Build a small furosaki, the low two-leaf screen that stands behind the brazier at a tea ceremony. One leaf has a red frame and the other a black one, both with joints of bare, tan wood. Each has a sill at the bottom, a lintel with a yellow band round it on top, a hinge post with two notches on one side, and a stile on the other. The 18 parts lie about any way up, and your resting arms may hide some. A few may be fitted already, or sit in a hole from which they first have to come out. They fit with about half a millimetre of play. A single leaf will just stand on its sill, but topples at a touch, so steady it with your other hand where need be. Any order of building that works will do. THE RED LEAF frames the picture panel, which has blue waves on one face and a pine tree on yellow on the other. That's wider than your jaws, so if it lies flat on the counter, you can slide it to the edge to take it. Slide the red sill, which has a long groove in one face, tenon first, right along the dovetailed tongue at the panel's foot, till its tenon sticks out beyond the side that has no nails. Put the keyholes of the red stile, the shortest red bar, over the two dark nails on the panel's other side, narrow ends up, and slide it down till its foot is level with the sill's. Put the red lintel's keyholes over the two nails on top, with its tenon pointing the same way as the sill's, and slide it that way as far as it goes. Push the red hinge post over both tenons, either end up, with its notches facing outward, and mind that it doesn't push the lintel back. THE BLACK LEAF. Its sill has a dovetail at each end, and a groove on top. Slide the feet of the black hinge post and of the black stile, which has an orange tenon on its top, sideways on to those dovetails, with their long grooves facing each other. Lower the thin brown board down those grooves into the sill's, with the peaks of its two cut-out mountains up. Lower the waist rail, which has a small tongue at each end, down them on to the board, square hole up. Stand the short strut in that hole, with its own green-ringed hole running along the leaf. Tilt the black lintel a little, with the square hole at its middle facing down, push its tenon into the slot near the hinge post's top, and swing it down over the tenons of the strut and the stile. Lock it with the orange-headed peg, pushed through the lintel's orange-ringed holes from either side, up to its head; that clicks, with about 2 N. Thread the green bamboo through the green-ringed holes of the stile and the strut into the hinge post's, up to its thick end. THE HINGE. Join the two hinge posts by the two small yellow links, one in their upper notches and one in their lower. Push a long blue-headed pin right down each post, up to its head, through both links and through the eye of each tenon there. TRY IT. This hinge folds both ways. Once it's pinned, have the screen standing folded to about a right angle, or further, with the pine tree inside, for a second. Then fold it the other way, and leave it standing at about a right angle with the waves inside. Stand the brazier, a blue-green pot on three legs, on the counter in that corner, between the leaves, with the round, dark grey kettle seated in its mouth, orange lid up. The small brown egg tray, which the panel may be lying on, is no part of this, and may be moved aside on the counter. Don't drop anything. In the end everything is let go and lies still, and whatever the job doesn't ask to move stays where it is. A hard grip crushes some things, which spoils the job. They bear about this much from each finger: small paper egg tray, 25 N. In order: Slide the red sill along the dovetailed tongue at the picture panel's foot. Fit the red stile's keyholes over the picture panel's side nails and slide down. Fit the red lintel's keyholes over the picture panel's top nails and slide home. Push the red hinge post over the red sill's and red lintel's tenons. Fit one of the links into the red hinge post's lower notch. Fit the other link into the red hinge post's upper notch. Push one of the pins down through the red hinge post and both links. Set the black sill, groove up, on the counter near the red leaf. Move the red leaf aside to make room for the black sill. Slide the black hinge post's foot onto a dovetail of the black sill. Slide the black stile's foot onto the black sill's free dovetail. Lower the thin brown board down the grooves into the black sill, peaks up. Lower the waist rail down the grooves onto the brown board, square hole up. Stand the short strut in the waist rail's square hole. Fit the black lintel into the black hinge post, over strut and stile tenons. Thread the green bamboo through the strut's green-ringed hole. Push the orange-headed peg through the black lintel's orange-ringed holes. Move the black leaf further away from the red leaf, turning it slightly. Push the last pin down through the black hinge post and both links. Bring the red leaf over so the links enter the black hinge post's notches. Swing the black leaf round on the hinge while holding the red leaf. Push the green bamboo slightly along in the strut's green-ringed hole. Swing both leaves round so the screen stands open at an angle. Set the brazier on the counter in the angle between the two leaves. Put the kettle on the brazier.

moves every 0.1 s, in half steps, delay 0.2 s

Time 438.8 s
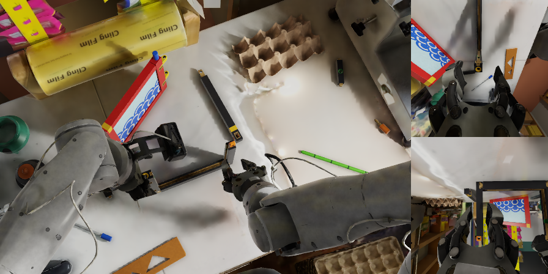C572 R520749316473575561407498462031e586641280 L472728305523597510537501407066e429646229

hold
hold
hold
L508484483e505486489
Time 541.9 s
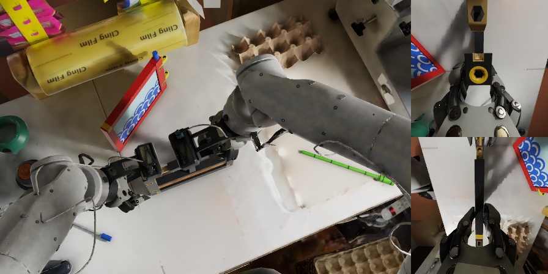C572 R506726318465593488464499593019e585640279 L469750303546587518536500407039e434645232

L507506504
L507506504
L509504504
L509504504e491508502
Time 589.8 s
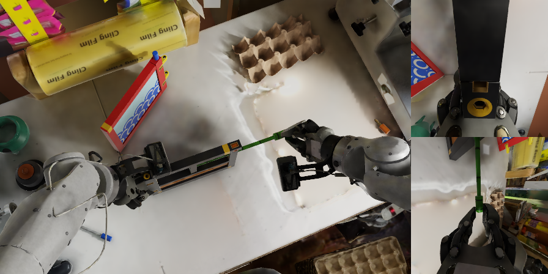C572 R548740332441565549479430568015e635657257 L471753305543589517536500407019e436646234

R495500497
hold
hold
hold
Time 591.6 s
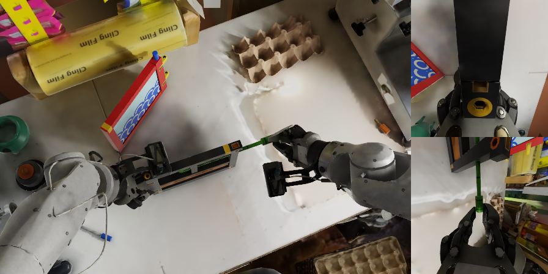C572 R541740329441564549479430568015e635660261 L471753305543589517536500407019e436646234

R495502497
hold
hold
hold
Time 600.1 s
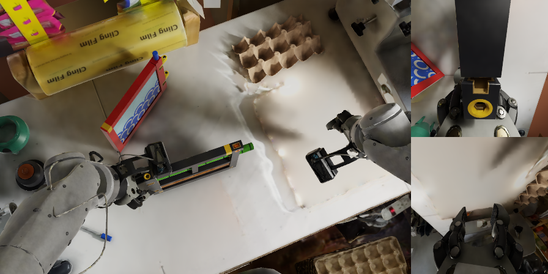C572 R582748335496594534447469579056e624646260 L472753305543589517536500407019e436646234

R570520517493500474500
R543514509495500485500
R537514508495502487500e465490519
R541512511495502485500e456486523
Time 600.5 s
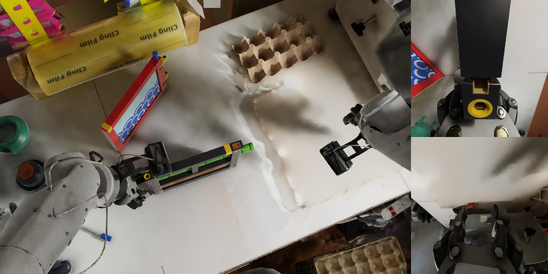C572 R596751339513595529443484581056e616643266 L472753305543589517536500407019e436646234

R545512510496500483500
R527508506498500491500
R522508503497502493500
R523506505497502493500e466492515
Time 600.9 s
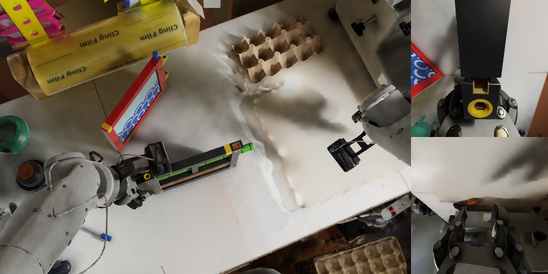C572 R603753341522594526442491581056e610642270 L472753305543589517536500407019e436646234

R523506505498500491500e460490516
R523504505498500491500
R518506504497500493500
R518504502
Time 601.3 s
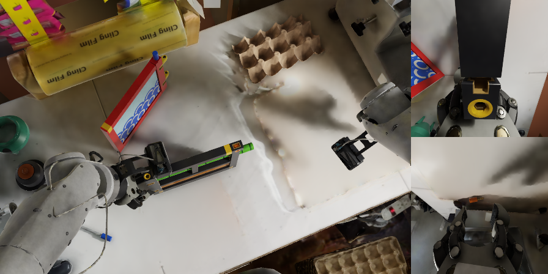C572 R606755342526593524442495581056e606641273 L472753305543589517536500407019e436646234

R516504501497500495500e476496509
R516504503497502495500e469496512
R514502503
R508502500
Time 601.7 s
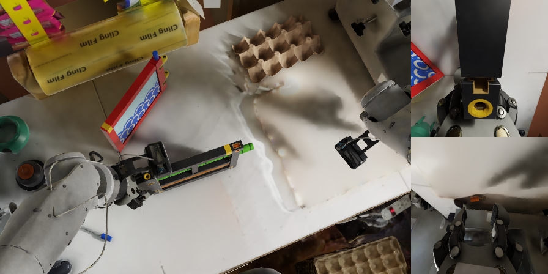C572 R609755343529593523442498581056e603641274 L472753305543589517536500407019e436646234

R504502499
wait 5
R507516504500498498500
R511530506
R511534505500498500500
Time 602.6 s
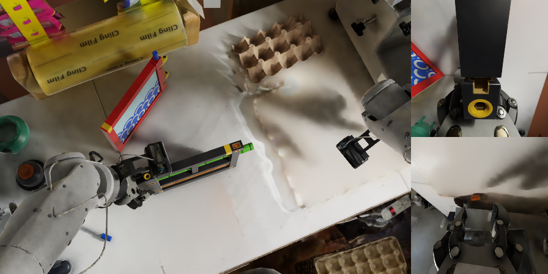C572 R610756343530593523442499582056e601642275 L472753305543589517536500407019e436646234

R509528504
R510522502
R508518502
R505514503
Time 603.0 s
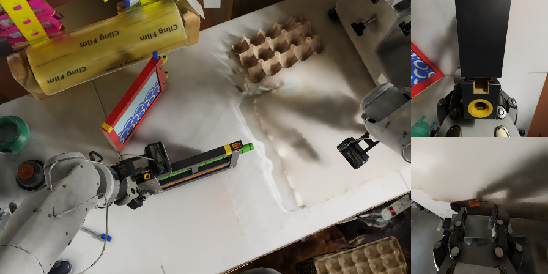C572 R612762345530592524441499581056e602645278 L472753305543589517536500407019e436646234

R505512503
R503512505
R503512505
R502510502
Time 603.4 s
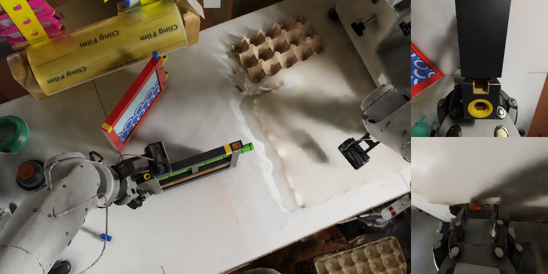C572 R613764345530592523441499581056e603646280 L472753305543589517536500407019e436646234

R500506502
hold
hold
hold
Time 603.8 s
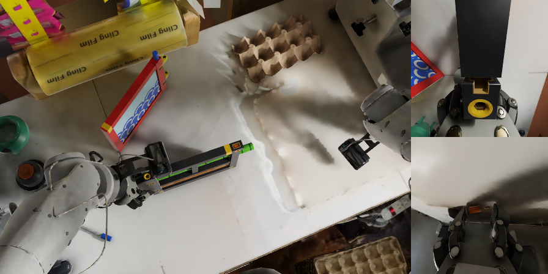C572 R614766345530592523441499581056e603648281 L472753305543589517536500407019e436646234

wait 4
R500500500500498500480
R500500500500498500480
R500500498500500500487
R500500498500500500494
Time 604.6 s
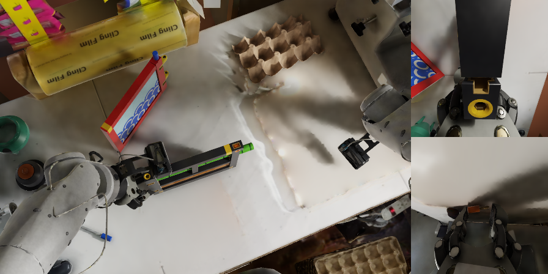C572 R614766346530592524441499580046e603648281 L472753305543589517536500407019e436646234

R500500498500500500494
R500500498500500500494
R500500498500500500504
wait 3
R489480494
R475460484
R453466481
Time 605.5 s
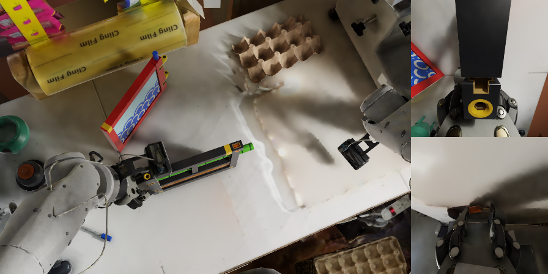C572 R613766345530592523441499581043e603647281 L471753305543589517536500407019e436646234

R440486476
R431498470
R430498472
R434496475
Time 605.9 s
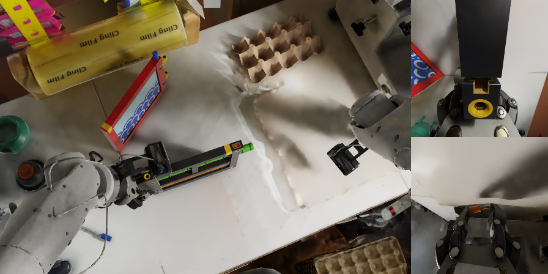C572 R605761340530592523442499581043e599643278 L471753305543589517536500407019e436646234

R442498477
R457500482
R464504486
R470508489
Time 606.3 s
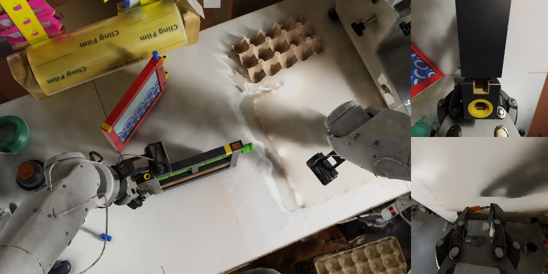C572 R593761335530592524441499581043e594640277 L471753305543589517536500407019e436646234

R472510490
R477508491
R483506494
R490508498
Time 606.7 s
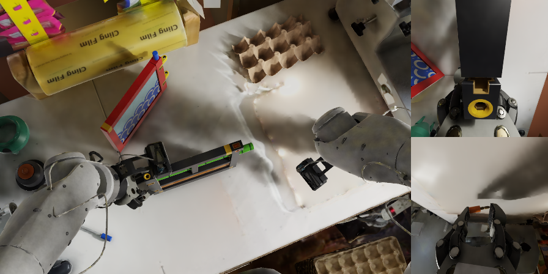C572 R587762333530592524441499581043e590640278 L471753305543589517536500407019e436646234

R494512499
R496514499
R498514500
R498512502
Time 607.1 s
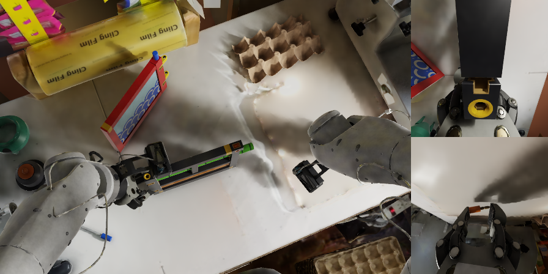C572 R586764332530592524441499581043e589641279 L471753305543589517536500407019e436646234

R498506502
R498502502
hold
hold
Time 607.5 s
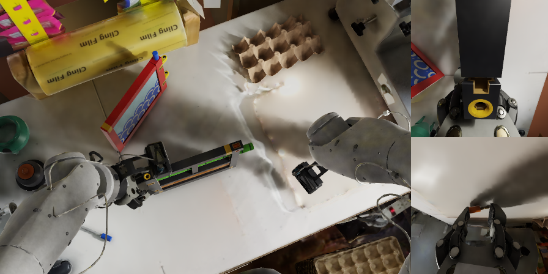C572 R586766332530592524441499581043e589642280 L471753305543589517536500407019e436646234

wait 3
R498500502500500500516
R500500502500500500516
R500500500500500500511
hold
hold
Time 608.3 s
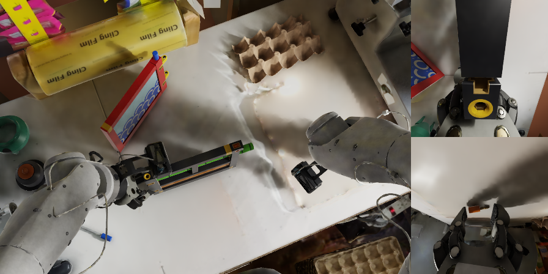C572 R586766332530592524441499580056e589642280 L471753305543589517536500407019e436646234

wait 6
R495480495
R490462492
R485452493502500500472
R483452492502500500472
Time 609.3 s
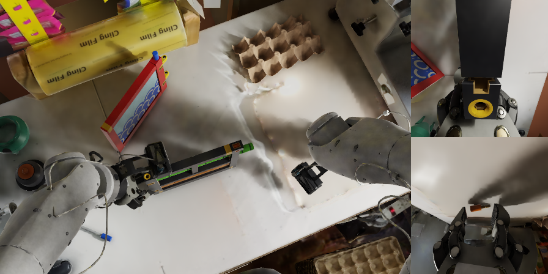C572 R585764331530592523441499581057e589641279 L471753305543589517536500407019e436646234

R489470495500498500482
R494490501
hold
hold
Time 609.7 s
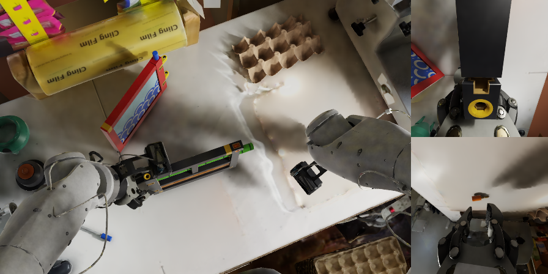C572 R583757330530592523441499581030e589636274 L471753305543589517536500407019e436646234

R504496501503506505500e507498495
R520486504509522514500e531492480
R544474506514544528500e564488461
R558468507520564541500e594492443
R559470503523576554500e614502427
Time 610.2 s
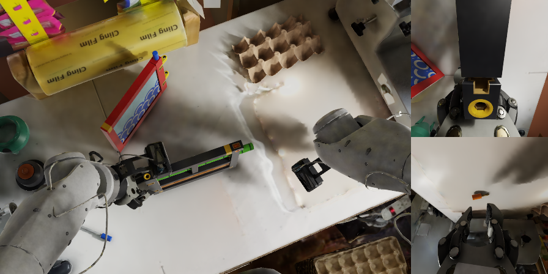C572 R586755330526593524450492586030e594636271 L471753305543589517536500407019e436646234

R552480495523584564500e627518417
R538494488519586570500e629540416
R514508483513584570500e622558422
R492520482505576569500e607574433
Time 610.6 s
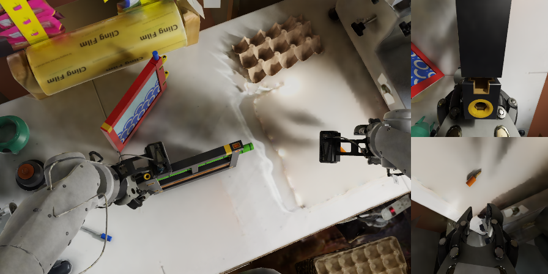C572 R596751330507595529502470596030e612636259 L471753305543589517536500407019e436646234

R473526482500564564500e589580448
R461526481494550554500e570576462
R459522483493536541500e548562478
R471512492496520526500e527538488
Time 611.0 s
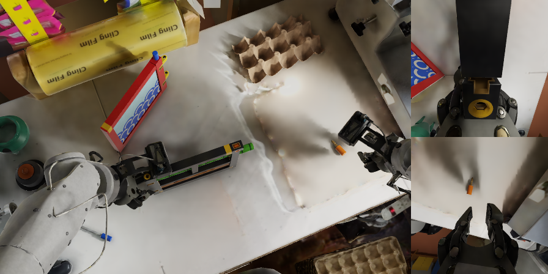C572 R596755326478590539568486572030e634650245 L471753305543589517536500407019e436646234

R484504497498506510500e511516496
R496500501
hold
hold
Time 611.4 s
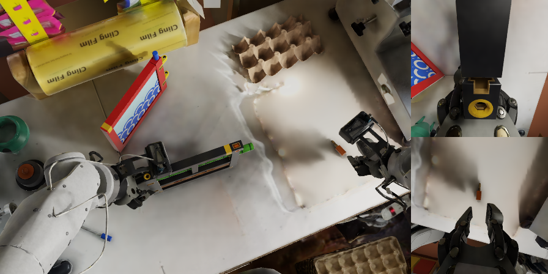C572 R591757324470587539578499563030e640657242 L471753305543589517536500407019e436646234

hold
R495512505500508500500
R488524510500514500500
R485520501500508502500
R487518501500504502500
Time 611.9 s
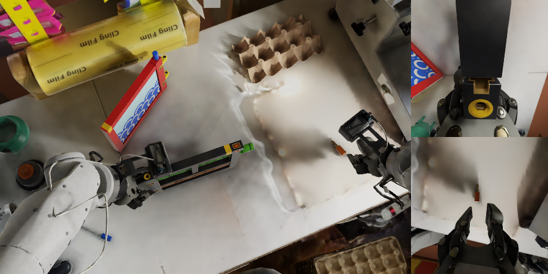C572 R591758326472587541581498559030e640658243 L471753305543589517536500407019e436646234

R492518507
R489518506500502502500
R493512505
R495512505
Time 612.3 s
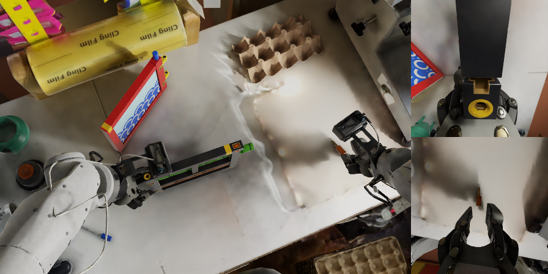C572 R589762326473587542583499556030e641662247 L471753305543589517536500407019e436646234

R497512505
R497512505
R497512505
R497510505
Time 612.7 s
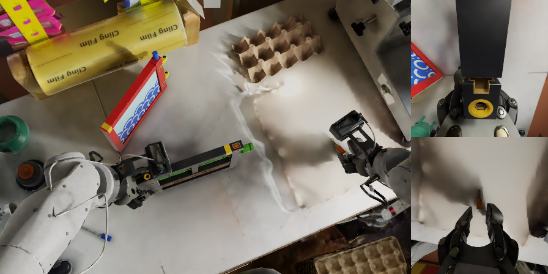C572 R588764327473587542583499556030e642664249 L471753305543589517536500407019e436646234

R498504502500502500469
R500500502500502500469
R500500500500500500482
R500500500500500500488
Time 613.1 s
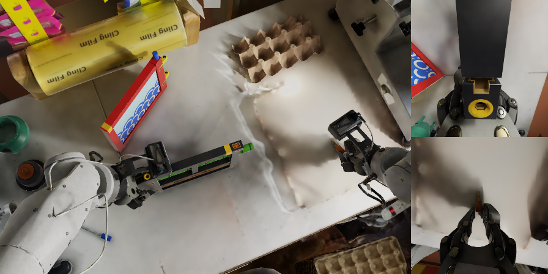C572 R587766328473586542584499555015e642665250 L471753305543589517536500407019e436646234

R500502500500500500488
R500502500500500500488
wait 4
L500500500500500500514
L500500500500500500514
L500500500500500500511
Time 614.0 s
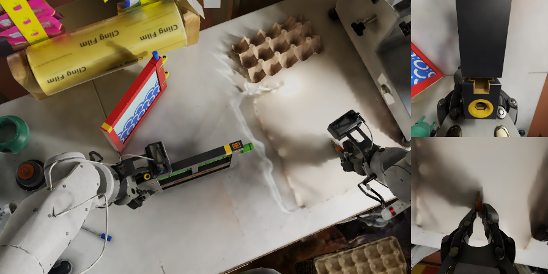C572 R587766328473586542584499555012e642666250 L471753305543589517536500407020e436646234

hold
hold
hold
hold
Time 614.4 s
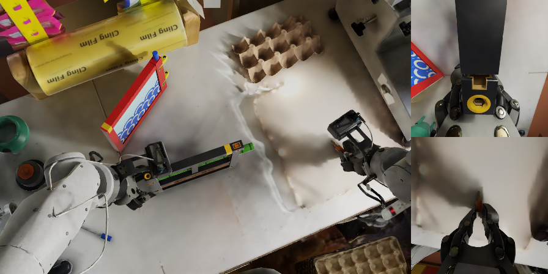C572 R587766328473586543584499555012e642665249 L471753305543589517536500407031e436646234

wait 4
R497470497497500503490
R491442496497502505490
R472438498496504518490
R455454490492506529490
R452468485489506532490
R454474486489506532490
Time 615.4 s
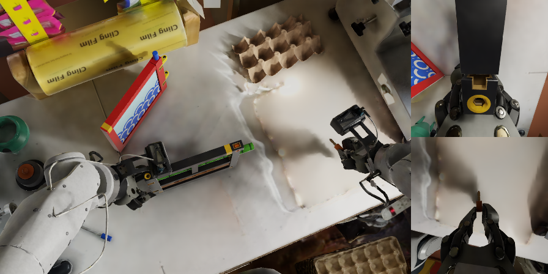C572 R583758326466585539584510553012e642663246 L471753305543589517536500407031e436646234

R452476487489508532490
R450474487489508532490
R448474484489506532490
R449476483486506534490
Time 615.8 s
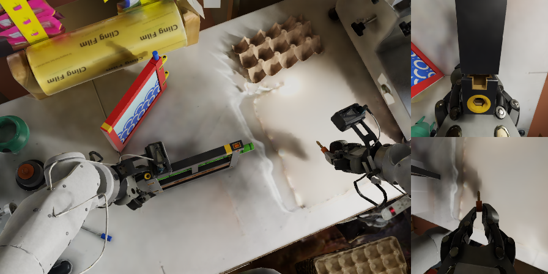C572 R573753323448579534582534546012e643665244 L471753305543589517536500407031e436646234

R447476482486506534490
R448474484489508532490
R447474482488506534490
R447474480486506534490
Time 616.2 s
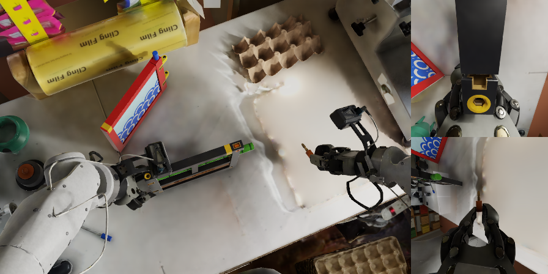C572 R563748320432567530573557537012e645668244 L471753305543589517536500407031e436646234

R449476483486506534490
R447474482488506534490
R449476483486508534490
R447476480486506534490
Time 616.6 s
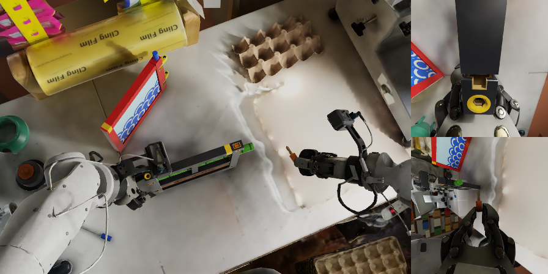C572 R552743316419552528558577527012e646671246 L471753305543589517536500407031e436646234

R447476480486506534490
R447474480486506534490
R447474480486506534490
R447474480486506534490
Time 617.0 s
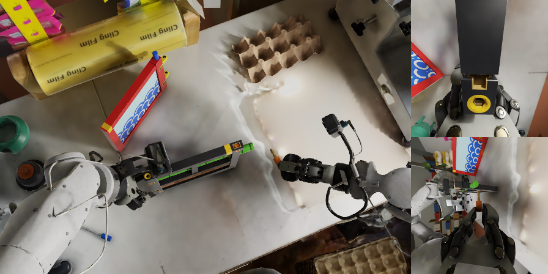C572 R542739313410534529539591516012e646676248 L471753305543589517536500407031e436646234

R469486485491502521490
R472488486492502517490
R470484489491504521490
R467484484491504523490
